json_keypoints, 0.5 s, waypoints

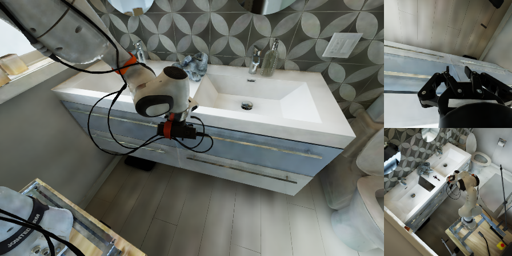R 496 -191 -85, 7 17 -98, -42 90 13, 53. Camera 122 -491 451, 61 35 -71, 45 -89 -5
{"arm": {"points": [487.7, -211.2, 32.6, 511.5, -223.3, -90.0, 481.0, -157.7, -80.6]}}

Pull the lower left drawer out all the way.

{"arm": {"points": [452.2, -123.7, 81.9, 467.9, -156.3, -38.1, 430.4, -94.2, -38.0]}}
